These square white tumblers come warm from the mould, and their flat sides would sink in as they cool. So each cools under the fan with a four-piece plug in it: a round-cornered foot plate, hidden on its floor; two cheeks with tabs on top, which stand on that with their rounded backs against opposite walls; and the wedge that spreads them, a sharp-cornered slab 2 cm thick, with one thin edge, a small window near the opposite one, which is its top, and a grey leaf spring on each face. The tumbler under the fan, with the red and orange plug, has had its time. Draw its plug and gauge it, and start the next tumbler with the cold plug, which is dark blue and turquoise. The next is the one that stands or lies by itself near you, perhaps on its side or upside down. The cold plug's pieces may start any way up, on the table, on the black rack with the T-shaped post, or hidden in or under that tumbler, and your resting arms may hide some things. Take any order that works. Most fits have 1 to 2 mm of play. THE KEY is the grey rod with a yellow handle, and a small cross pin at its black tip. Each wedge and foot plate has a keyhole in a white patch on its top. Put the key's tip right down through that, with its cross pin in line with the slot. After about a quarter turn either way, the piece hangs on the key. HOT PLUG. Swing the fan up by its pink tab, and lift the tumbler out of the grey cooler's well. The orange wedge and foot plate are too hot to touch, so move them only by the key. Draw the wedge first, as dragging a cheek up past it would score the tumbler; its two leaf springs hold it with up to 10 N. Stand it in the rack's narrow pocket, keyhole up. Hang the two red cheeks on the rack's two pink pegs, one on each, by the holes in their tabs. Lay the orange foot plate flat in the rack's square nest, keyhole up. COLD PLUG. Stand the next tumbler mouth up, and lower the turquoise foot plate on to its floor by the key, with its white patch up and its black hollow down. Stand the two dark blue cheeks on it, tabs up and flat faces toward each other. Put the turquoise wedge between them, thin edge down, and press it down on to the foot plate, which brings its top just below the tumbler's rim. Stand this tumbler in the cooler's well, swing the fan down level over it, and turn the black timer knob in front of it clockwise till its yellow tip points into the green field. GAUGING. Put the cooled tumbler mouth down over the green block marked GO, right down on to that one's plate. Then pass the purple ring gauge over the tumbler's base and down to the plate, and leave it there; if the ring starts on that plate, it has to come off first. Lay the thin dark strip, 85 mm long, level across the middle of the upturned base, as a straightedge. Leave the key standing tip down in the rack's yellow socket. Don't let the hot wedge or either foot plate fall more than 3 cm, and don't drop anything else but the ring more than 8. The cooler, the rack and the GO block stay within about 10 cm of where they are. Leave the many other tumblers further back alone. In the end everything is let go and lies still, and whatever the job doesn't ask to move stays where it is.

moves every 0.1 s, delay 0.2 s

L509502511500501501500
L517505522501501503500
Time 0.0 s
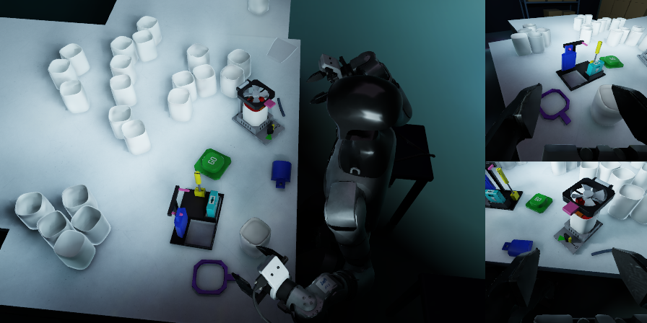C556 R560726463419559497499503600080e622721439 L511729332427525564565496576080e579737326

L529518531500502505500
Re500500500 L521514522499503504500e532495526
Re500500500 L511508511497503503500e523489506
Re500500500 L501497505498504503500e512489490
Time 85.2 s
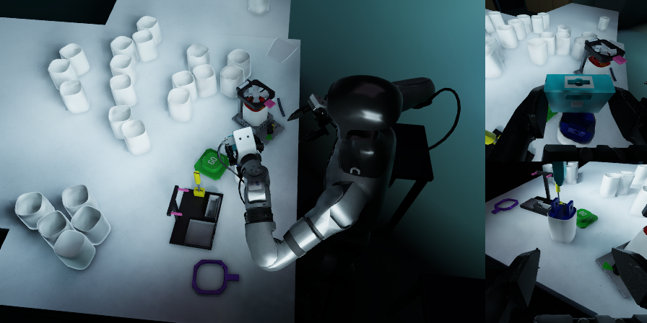C556 R548740436413538469466501594079e630702441 L509726420482532593597490522063e524718332

L500512501499515498490
L498506501500507499490
L496501501
L496497501
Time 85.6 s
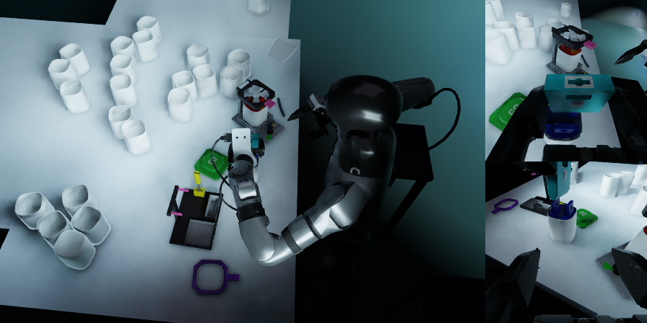C556 R548740436413538469466501594079e630702441 L514731421513535593598484493063e522718335

L496495501
L497495501
L497495501
L497496500
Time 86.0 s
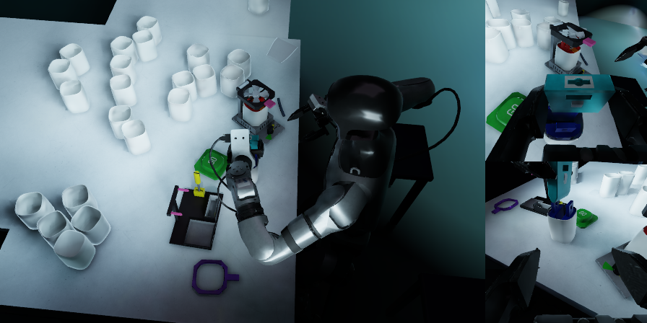C556 R548740436413538469466501594079e630702441 L514732421513535593598483492063e522718335

L497497500
L497498500
L498499500
hold
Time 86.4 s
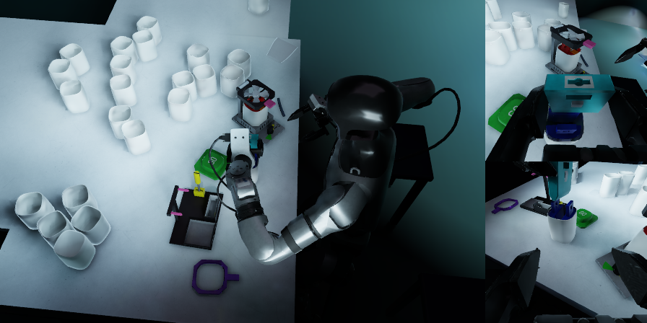C556 R548740436413538469466501594079e630702441 L513731422513534593598484492063e522718335

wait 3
L500506499
L500512499
L500517499
L502521499498501499490
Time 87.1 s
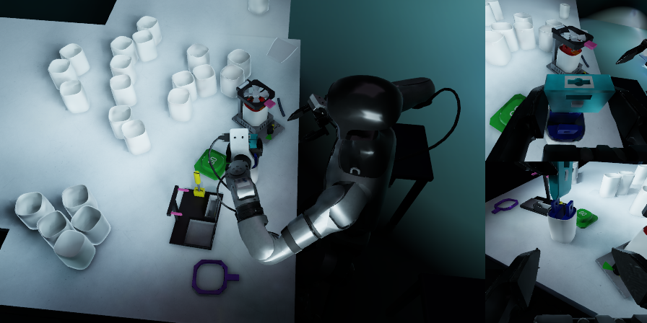C556 R548740436413538469466501594079e630702441 L512731422512533594599485493063e522718335

L503520499
L503520499
L503518500
L503515500
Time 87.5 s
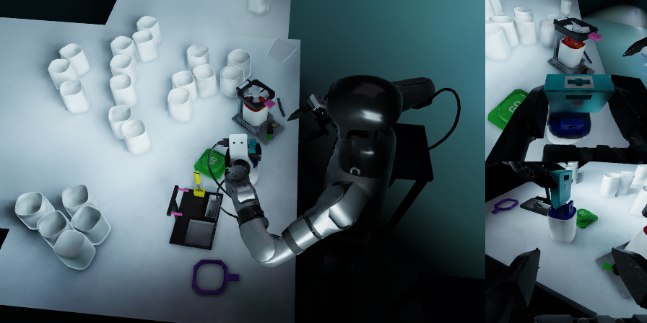C556 R548740436413538469466501594079e630702441 L512737421511535593599485494063e523720335

L499511501
L495507501
L497508501
L499509500
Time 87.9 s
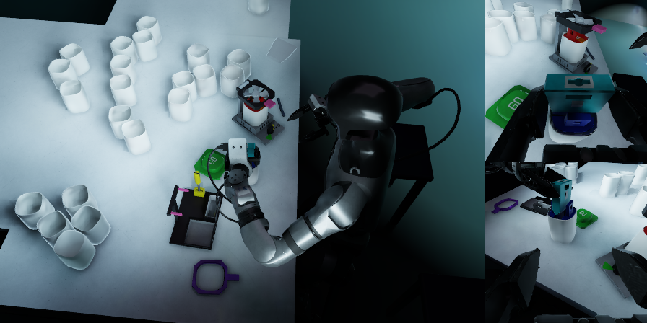C556 R548740436413538469466501594079e630702441 L511741421511535593599485494063e524722335

L504509500499501505490
L508511499499501509490
L508508500499501508490
L505505500500501504490
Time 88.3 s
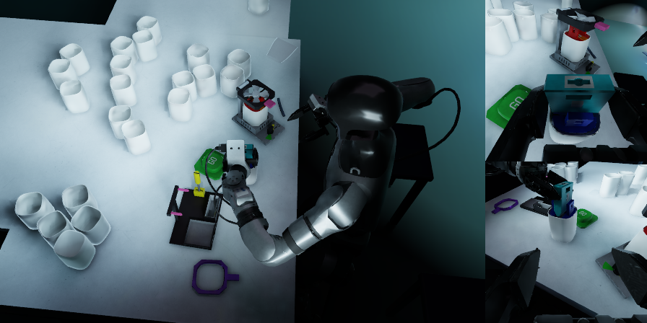C556 R548740436413538469466501594079e630702441 L511742421511535593599487493063e524722336

L504503500
L504502500
L504503500
L503503500
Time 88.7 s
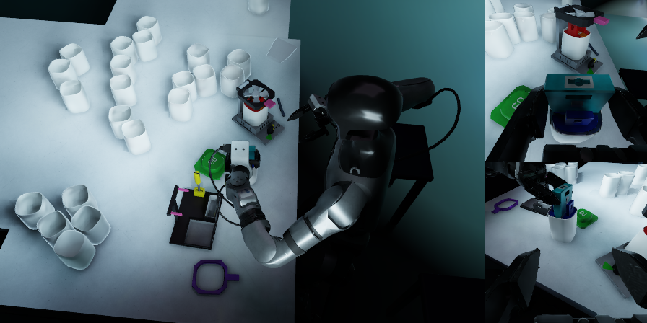C556 R548740436413538469466501594079e630702441 L511743421509535593599493493063e525723335

L503503500
L502502500
hold
hold
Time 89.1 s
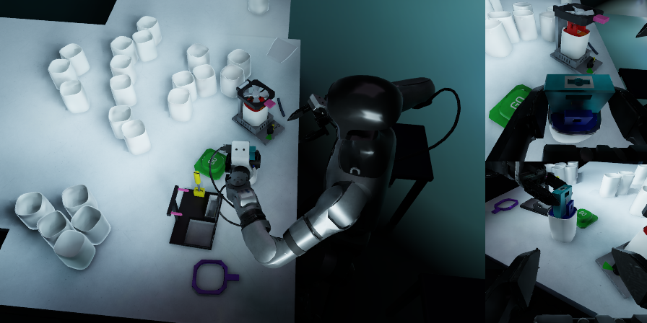C556 R548740436413538469466501594079e630702441 L512744421510536593599493492063e525723335

L502503500500500501490
L502507500500500502490
L503510500500500504490
L503510500500501504490
